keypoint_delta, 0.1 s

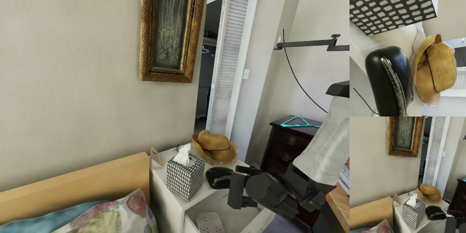R 279 395 424, -29 39 87, 17 -88 45, 72. Camera 482, 1 33 94, 100 -5 0

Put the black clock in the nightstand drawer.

R496535488522479531504456502
